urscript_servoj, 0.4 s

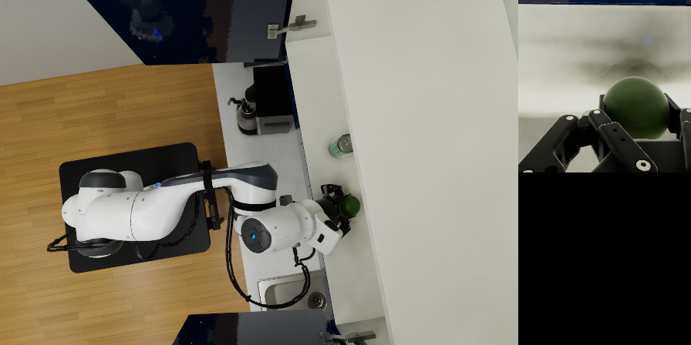R joints -4 1 -6 -93 13 144 -21, 733 -105 676, 76 1 -65, -2 100 0, 55. Camera 492 -24 1394, 1 7 -100, 99 -16 0
servoj([-0.0625, 0.0190, -0.1068, -1.6218, 0.2316, 2.5070, -0.3580])
rq_move(96)

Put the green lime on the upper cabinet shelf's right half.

servoj([-0.0583, 0.0576, -0.1038, -1.5999, 0.2361, 2.5320, -0.3432])
rq_move(213)
